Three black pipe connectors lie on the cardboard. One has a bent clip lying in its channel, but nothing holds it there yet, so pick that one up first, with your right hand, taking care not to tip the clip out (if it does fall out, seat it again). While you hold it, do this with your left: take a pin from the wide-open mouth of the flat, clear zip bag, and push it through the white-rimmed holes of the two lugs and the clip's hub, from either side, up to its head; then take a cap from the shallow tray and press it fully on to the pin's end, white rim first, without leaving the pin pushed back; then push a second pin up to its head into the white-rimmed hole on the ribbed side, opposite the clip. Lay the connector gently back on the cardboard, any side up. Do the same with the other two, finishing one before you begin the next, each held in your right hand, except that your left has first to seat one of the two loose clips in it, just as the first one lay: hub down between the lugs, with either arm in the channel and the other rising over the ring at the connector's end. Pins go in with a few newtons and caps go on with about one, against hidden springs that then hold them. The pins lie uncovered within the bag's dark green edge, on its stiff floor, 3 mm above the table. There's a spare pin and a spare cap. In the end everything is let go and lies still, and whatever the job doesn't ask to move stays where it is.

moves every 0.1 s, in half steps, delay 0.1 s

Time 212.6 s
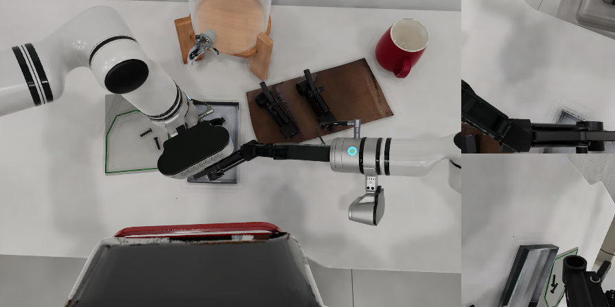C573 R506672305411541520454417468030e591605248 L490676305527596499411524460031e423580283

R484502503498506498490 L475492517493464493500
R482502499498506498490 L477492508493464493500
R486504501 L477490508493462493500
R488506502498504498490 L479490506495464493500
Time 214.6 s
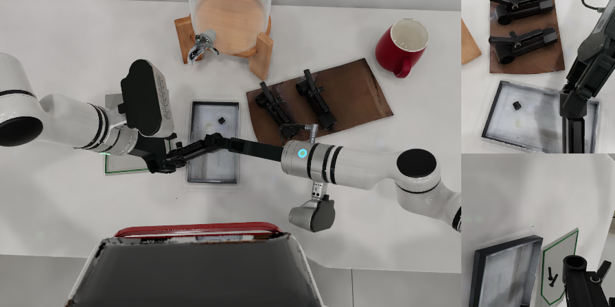C573 R489673309417545533448416483030e589607247 L474673303538592513521506402045e397584268

L501518508500496500500
R500502500 L499516508
L501514508
L501514508
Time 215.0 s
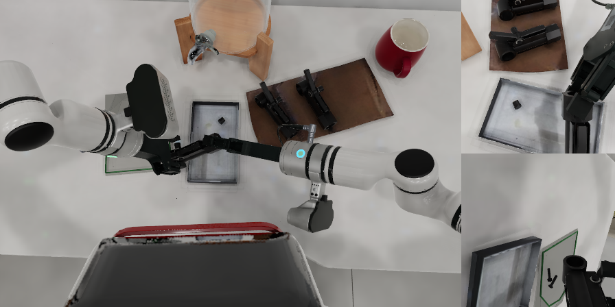C573 R489673309417545533448416483030e589607247 L475676304538592514523505403045e398586268

L501514508
L501510508
L499506506500498502481
L497502507502498502481
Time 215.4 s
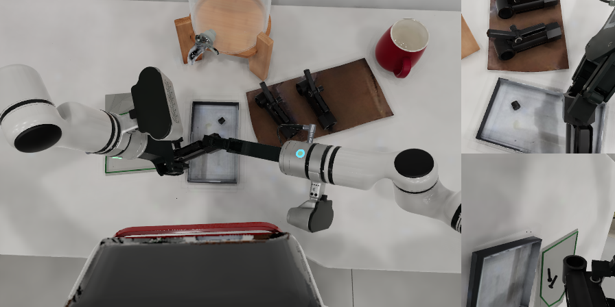C573 R489673309417545533448416483030e589607247 L476678304538592513523505403042e399588268

L495500507502500502487
R503500504
R503500504
R503500504 L496500503
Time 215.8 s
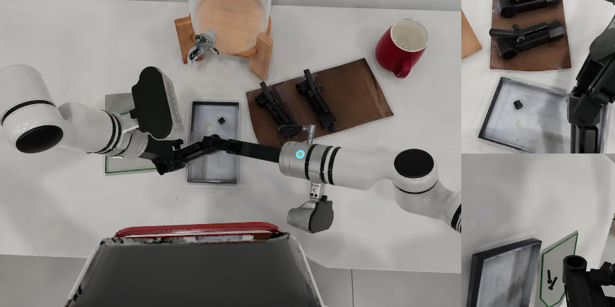C573 R489673308417545533448416483030e589607247 L476678304537592514524506403030e400588268

R503500504 L496500503500500500506
R503500504 L498500502
R503500504 L499500504
L497500505
L496500503
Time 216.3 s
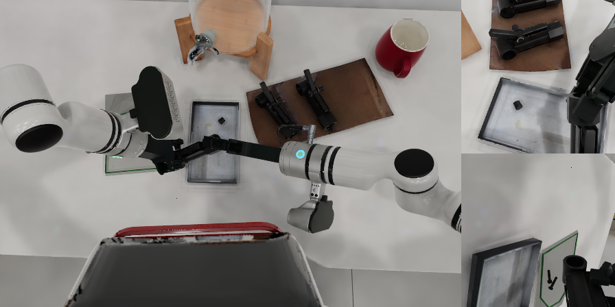C573 R489673308417545533448416483030e589607247 L476678304538592514523505403030e400588268

hold
hold
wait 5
L498502500500500502514
L498502500500500502512
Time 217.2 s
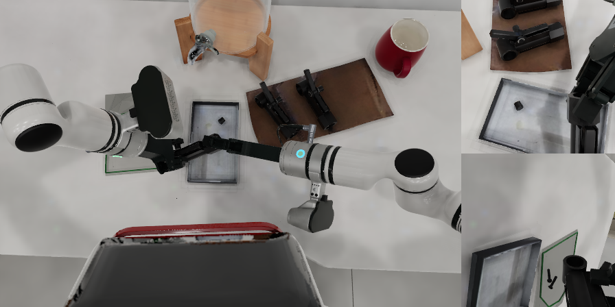C573 R489673309417545533448416483030e589607247 L476678305538591514523505403030e400588268

L500500500500500500508
R493498493 L505498503
R493498493 L505498503
R495498493 L503498504
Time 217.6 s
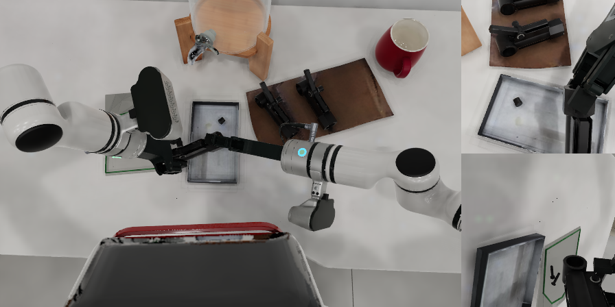C573 R490673310418546534447417483030e589607247 L475679304537592514524505403041e400588268

R495498495 L503498504
R495500495 L503498504
R497500494 L500488502
R497500494 L496478501
R497500494 L483472505498498502500
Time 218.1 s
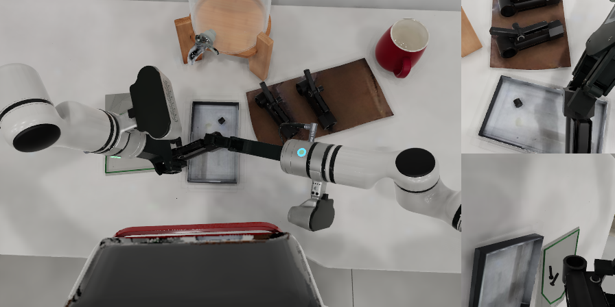C573 R490673309417545534447417483030e589607247 L475677304537592514524505403041e399587268

R497502494 L474468511497494507500
R496496489507502505490 L462476527496488511472
R495490483512504510490 L456488536493484516472
R491482471517508515490 L449508546489480520482
